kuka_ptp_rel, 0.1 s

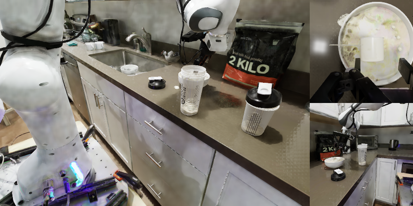R joints -11 17 4 -110 30 132 55, 654 -8 112, 19 37 -91, 96 12 25, 62. Camera -22 -468 387, 56 66 -51, 76 -65 -1

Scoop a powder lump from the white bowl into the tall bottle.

PTP_REL {A1 0.27, A2 0.88, A3 -0.08, A4 0.65, A5 -0.70, A6 -0.43, A7 0.51}
GRIP(61.6)
